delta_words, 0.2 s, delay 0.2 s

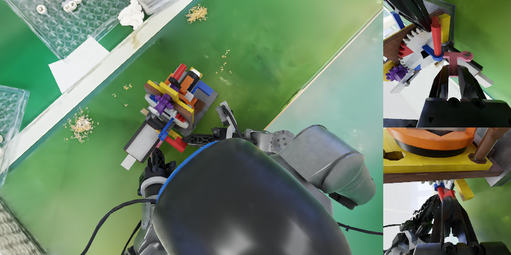R -11 674 101, -98 19 10, 19 98 -2, 0. L -81 658 66, -13 62 77, -47 65 -60, 14. Camera 765, 0 98 19, 100 0 0

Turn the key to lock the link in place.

R left 7 down 10 near 5 tipaway 1 tipleft 1 L tipaway 0 close 14
